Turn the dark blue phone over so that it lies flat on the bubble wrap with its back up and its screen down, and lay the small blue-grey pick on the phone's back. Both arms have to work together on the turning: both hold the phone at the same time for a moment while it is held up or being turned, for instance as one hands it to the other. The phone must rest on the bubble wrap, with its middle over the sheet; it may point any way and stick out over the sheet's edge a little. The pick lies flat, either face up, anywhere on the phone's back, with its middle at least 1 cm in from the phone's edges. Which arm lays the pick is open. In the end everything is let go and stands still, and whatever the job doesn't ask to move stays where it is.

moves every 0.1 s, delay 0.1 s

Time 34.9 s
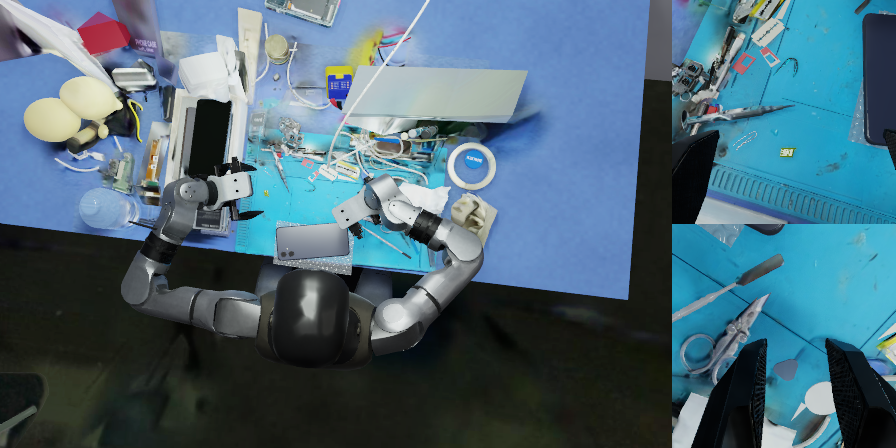C588 R513843270488599493447500585028e553788245 L456822276570571511518498402082e407789229

R521510513503492494500
R516507511502494495500
R510503507502497497500
R506501504
R503500503
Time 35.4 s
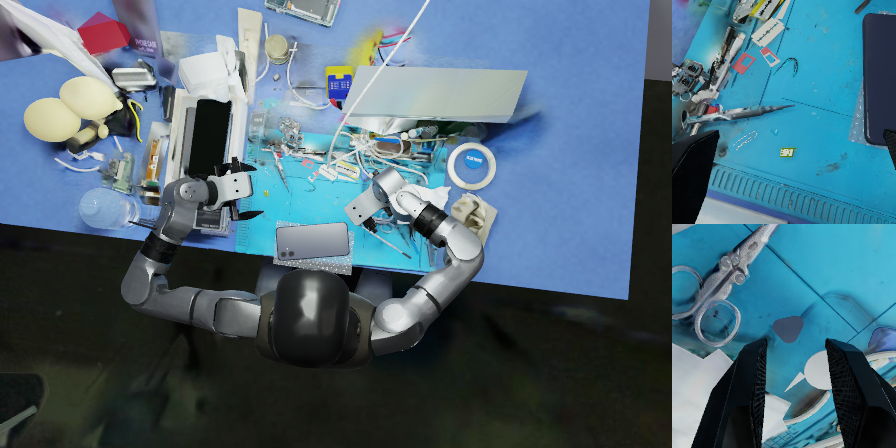C588 R518846273494600494440501580028e553788245 L456822276569571511518498402082e407789229

R503500502
R503500502
R503500502
R503500502
R503500502
R503500502
R503500502
R502500501
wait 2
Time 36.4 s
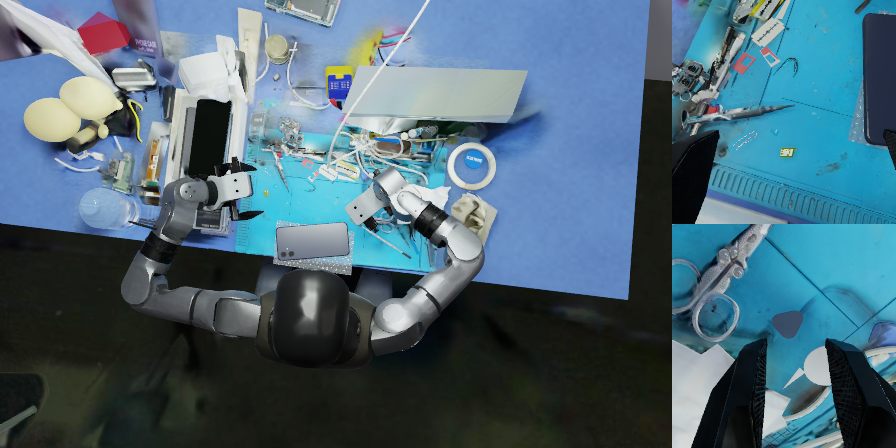C588 R518846274495600495440501580028e553788245 L456822276569571511518498402082e407789229

R501502500500503500500
R502503500500505500500
R502505499500506500500
R500503499500505501500
R500503499500505501500
R500504499500506500500
R500504499500507500500
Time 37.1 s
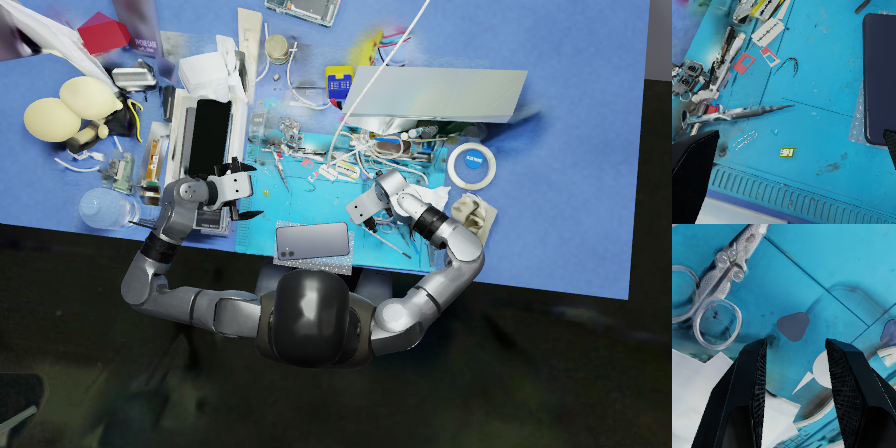C588 R519848273495600495446501584028e553789244 L456822276569571511518498402082e407789229

R499503500500505500500
R499503500
R498504500
R499505500
R499504500
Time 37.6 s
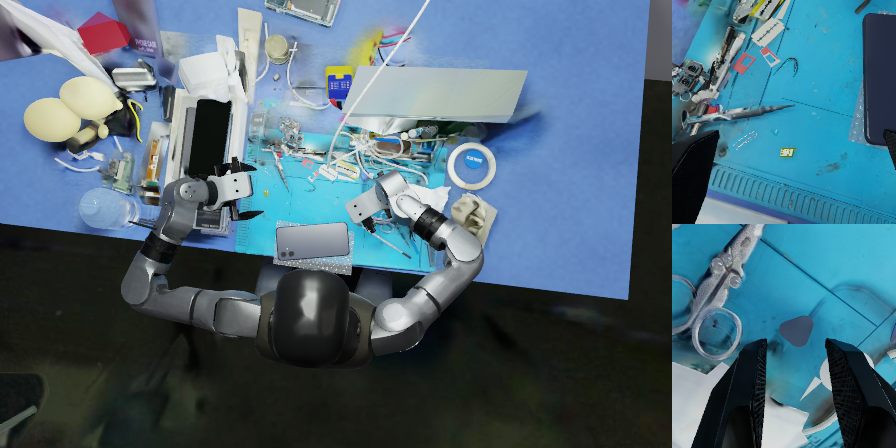C588 R519850273494600495450501587028e553790244 L456822276569571511518498402082e407789229

R500503500
R500503500
R500503500
R499503499
R499503499
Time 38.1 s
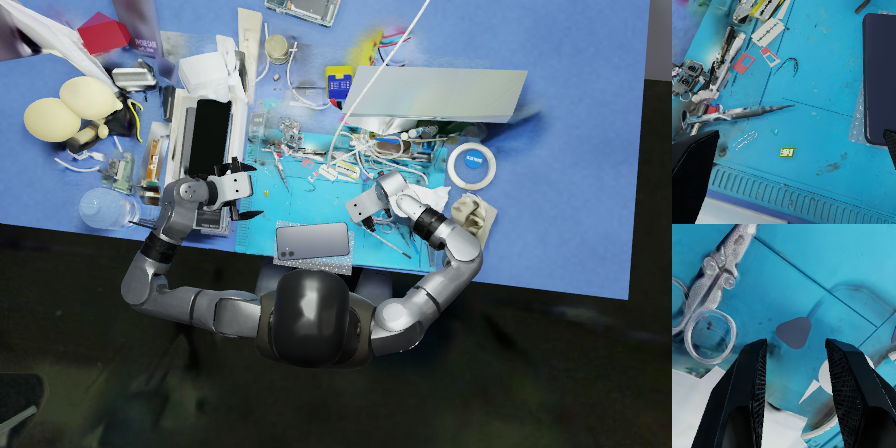C588 R519851273495600495450501587028e553790244 L456822276569571511518498402082e407789229

R499504499
R500504499
R500503499
R500500500
hold
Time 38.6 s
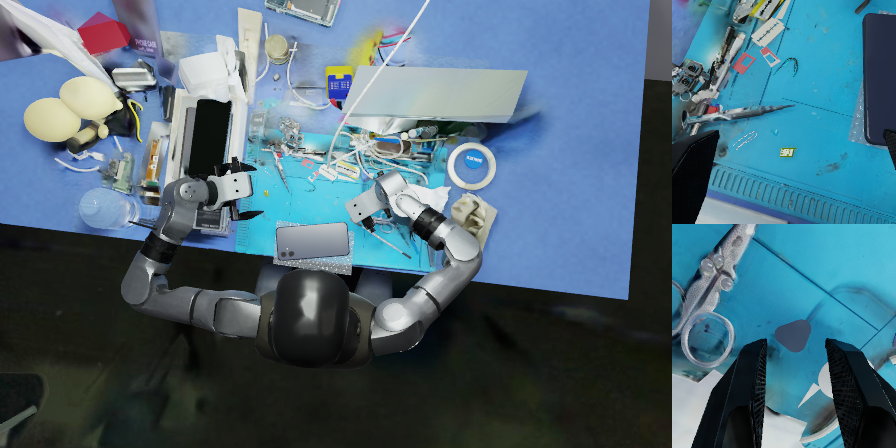C588 R519851273494600495450501587028e552791244 L456822276569571511518498402082e407789229

hold
hold
hold
R500501500
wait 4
R500501500500500500482
R500501500500500500482
R500501499500500500489
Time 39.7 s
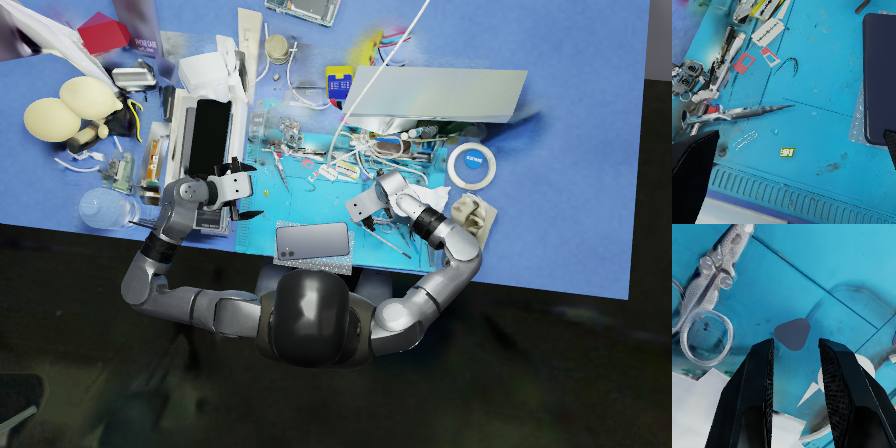C588 R520851273495600495450502587014e552791244 L456822276569571511518498402082e407789229

hold
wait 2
R499501499500500500507
hold
R499491499
R498480498
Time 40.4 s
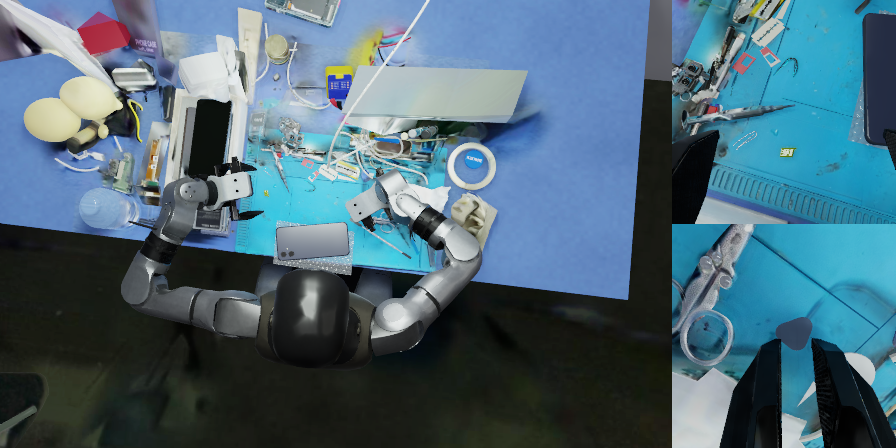C588 R519851274495600495450501587014e552790244 L456822276569571511518498402082e407789229

R487476491
R475477485
R464484477
R460489475
R460492474
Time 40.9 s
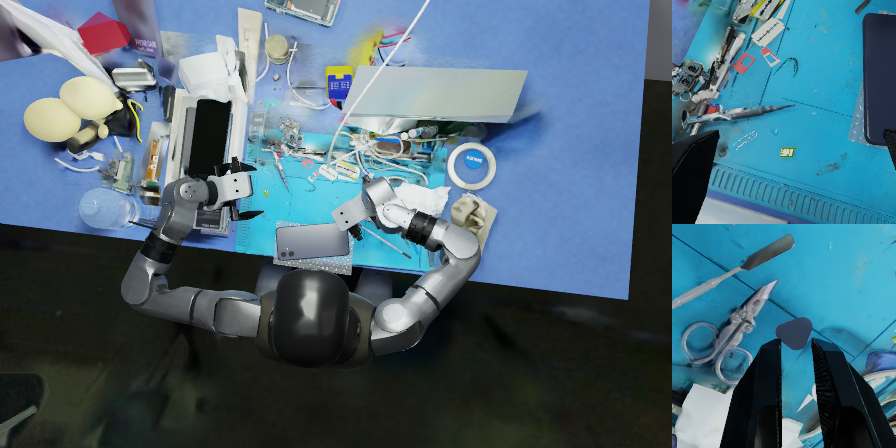C588 R508843267494600495449501586014e549790247 L456822276569571511518498402082e407789229

R462494473e470501520
R464495473e465499520
R466497471
R472501474
R477502480
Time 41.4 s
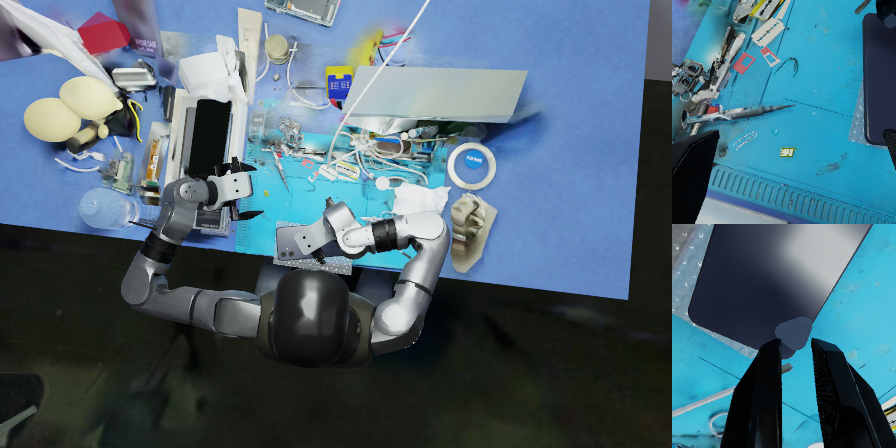C588 R492841256493600495449501586013e536792254 L456822276569571511518498402082e407789229

R487507490
R494511496
R500510501
R500505500
hold
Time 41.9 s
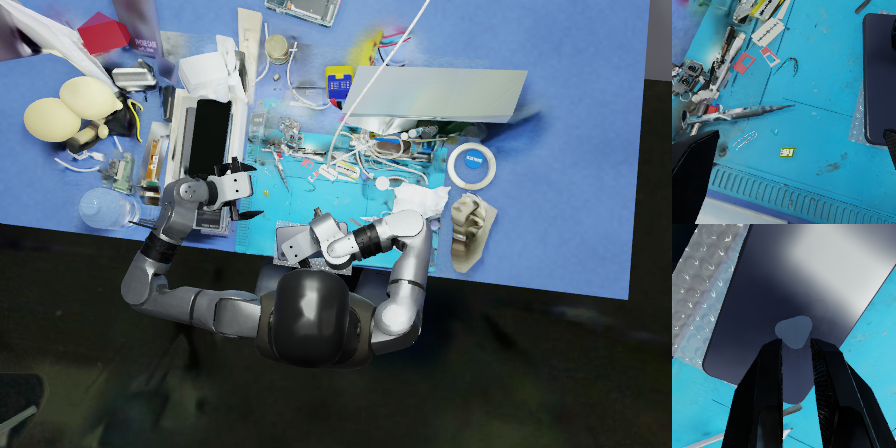C588 R487844252495600495451502587012e529795255 L456822276569571511518498402082e407789229

hold
hold
R500502499
R499504499
R499505499
R500504500
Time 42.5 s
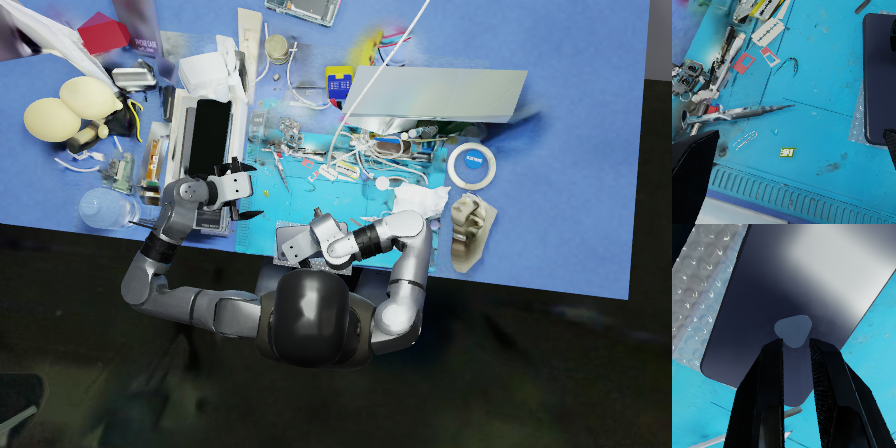C588 R487845252495600495451502587012e529795255 L456822276569571511518498402082e407789229

R500504500
R499505500
R499506500
R500504500
R500504500
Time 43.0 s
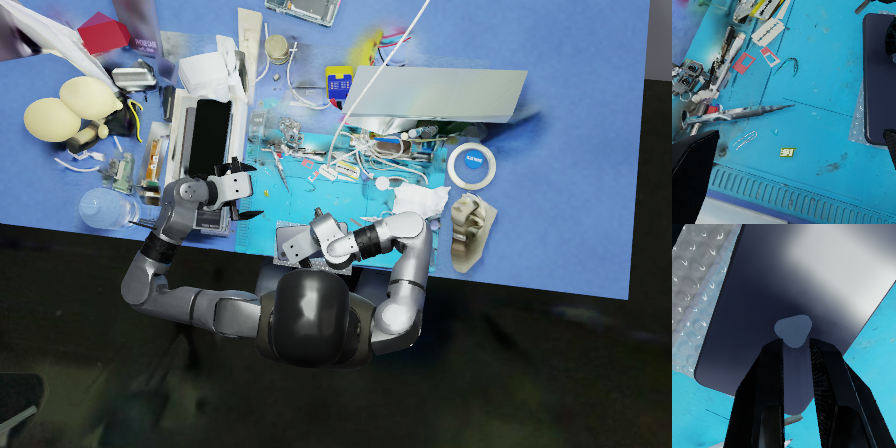C588 R487847252495600495451502587012e529797254 L456822276569571511518498402082e407789229

R499504499
R499505499
R500505500
R500505499
R500500500
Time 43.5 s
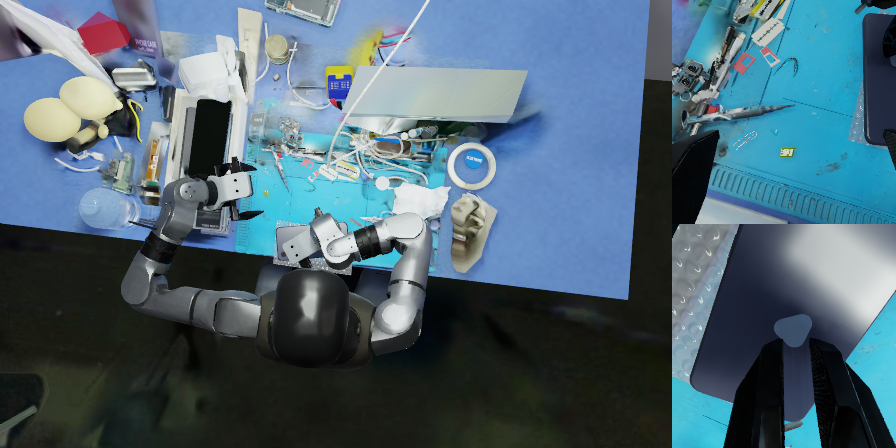C588 R487848252495600495451502587012e529797254 L456822276569571511518498402082e407789229

hold
R500499500
hold
R500500499500500500516
R500500500500500500515
R500500499499500500510
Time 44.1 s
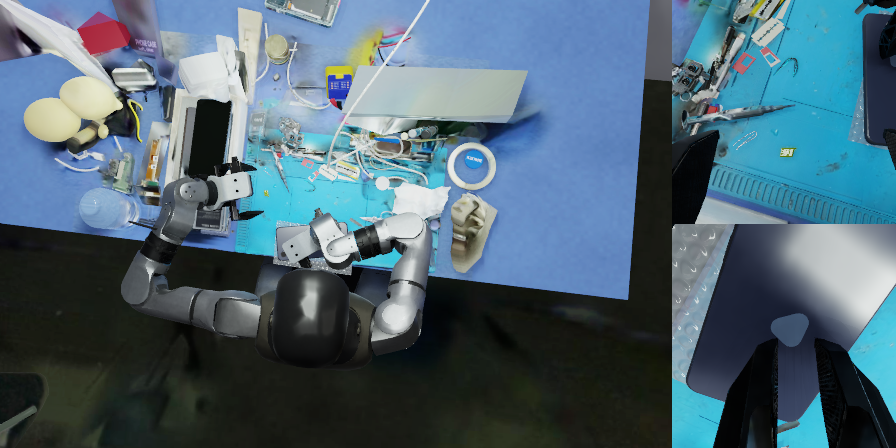C588 R487848253495600496451501587025e529797254 L456822276569571511518498402082e407789229

hold
hold
hold
R501495498
R501491498
R502481502
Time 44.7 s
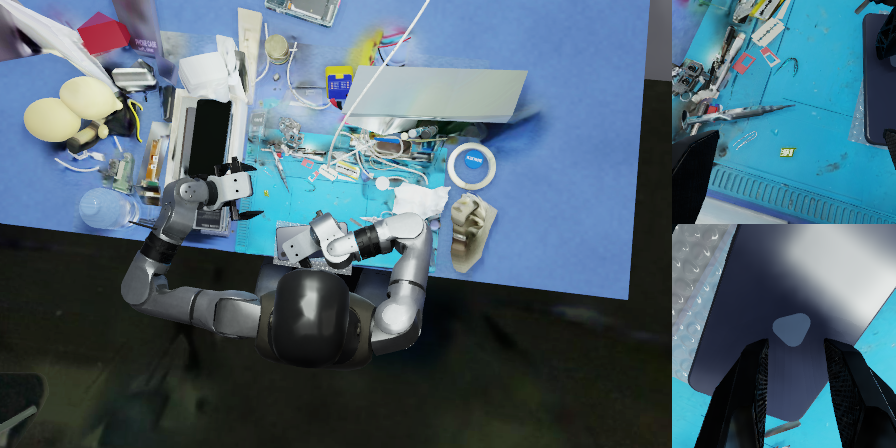C588 R487847252495600495450502587026e530796254 L456822276569571511518498402082e407789229

R503474506
R506469511
R508468514
R510473516
R509478515e513475503
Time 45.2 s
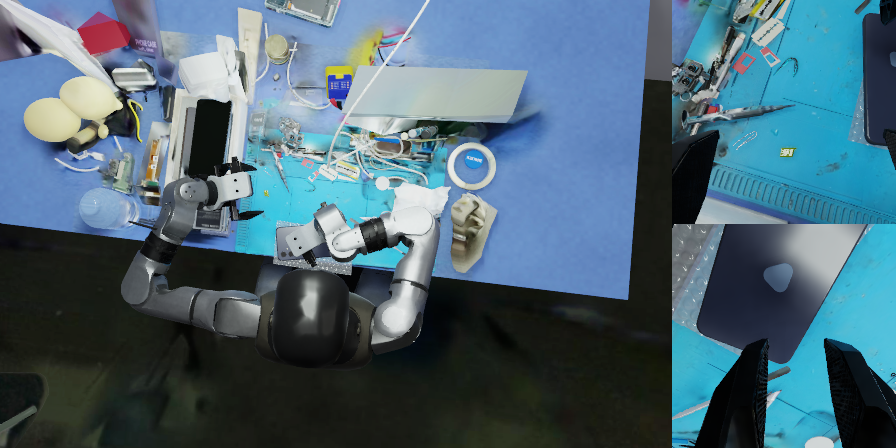C588 R490837257496600496451502587026e532789256 L456822276569571511518498402082e407789229

R507486511e510479502
R505491507
R501496503
R499497503
R498498503
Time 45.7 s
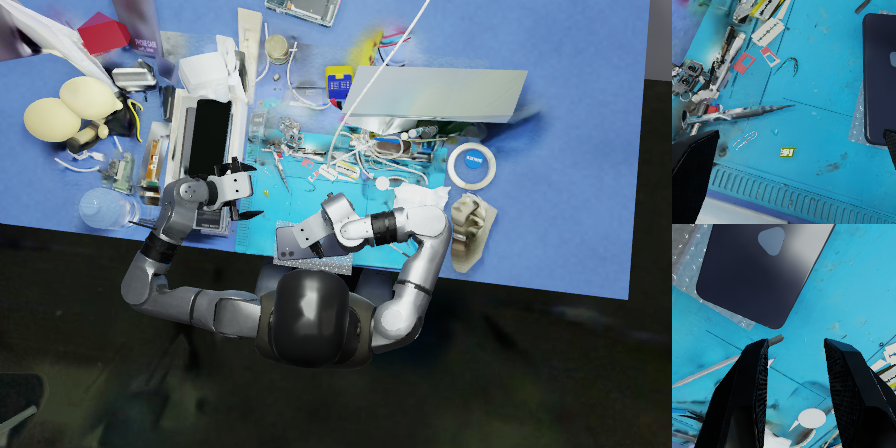C588 R493832260495600494450503587026e536783257 L456822276569571511518498402082e407789229

R499498503
R499498503
R499498502
R499498502
R499498502
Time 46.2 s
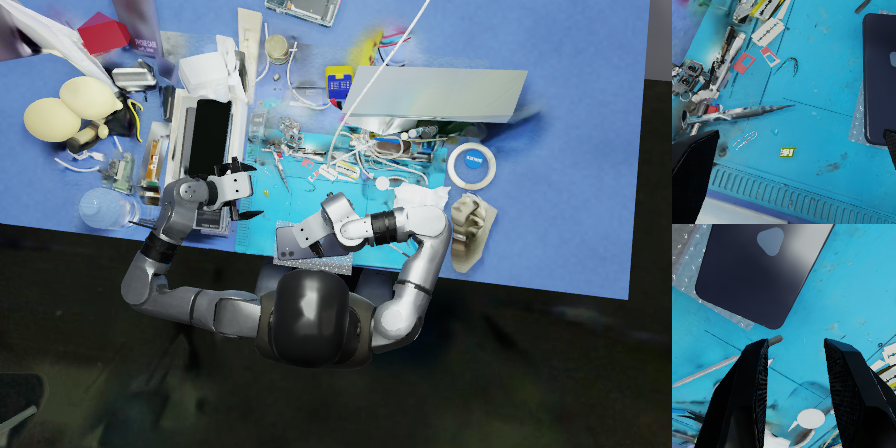C588 R493832260495600494450503587026e536782257 L456822276569571511518498402082e407789229

R499498502
R499498502
R499498502
R499498502
R499498501
R500499501
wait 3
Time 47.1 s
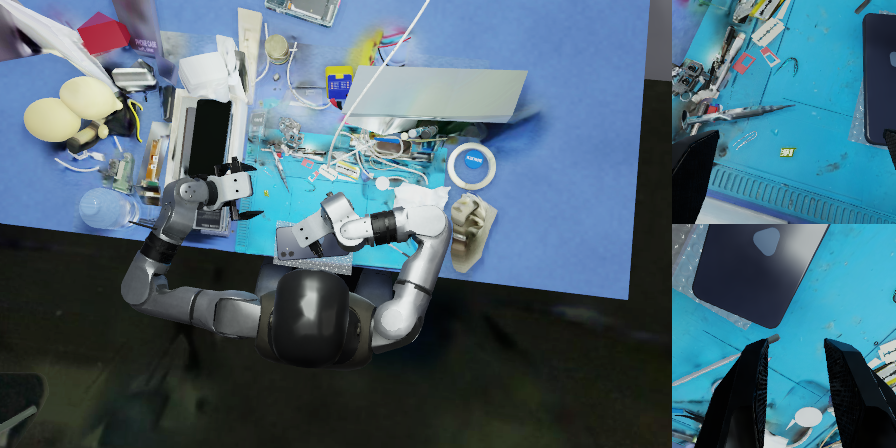C588 R493832261495600495450502587026e536782257 L456822276569571511518498402082e407789229

hold
hold
hold
hold
hold
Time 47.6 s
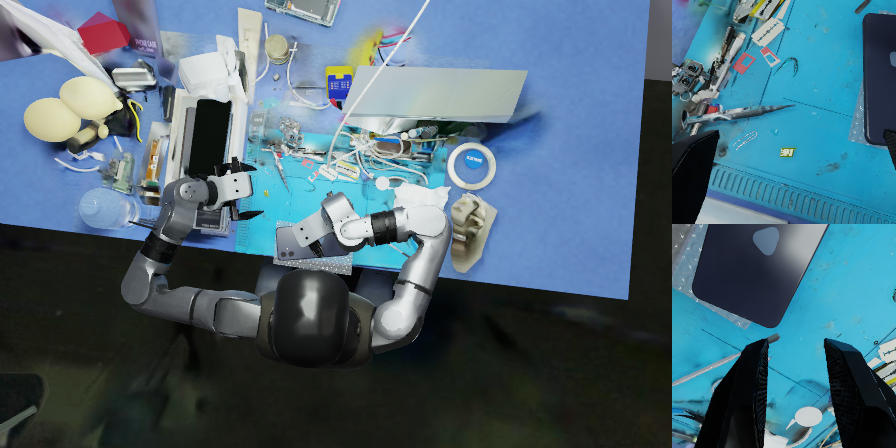C588 R493832261495600495451502587026e536782257 L456822276569571511518498402082e407789229

hold
hold
hold
hold
hold
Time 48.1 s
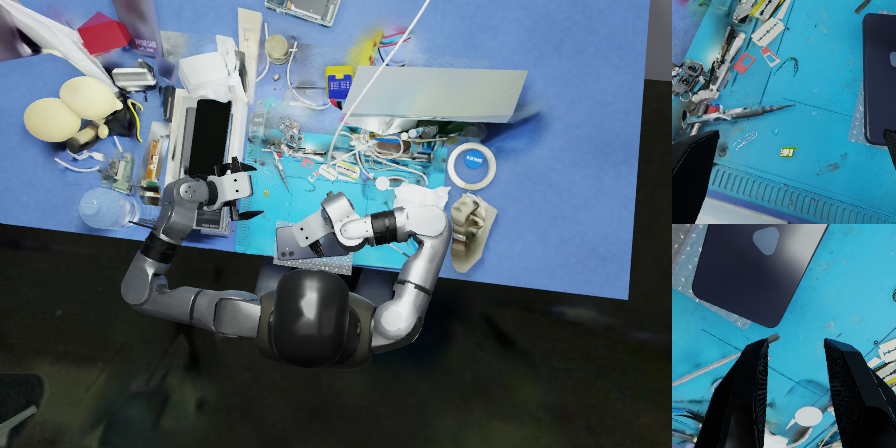C588 R493832261495600495451502587026e536782257 L456822276569571511518498402082e407789229

done
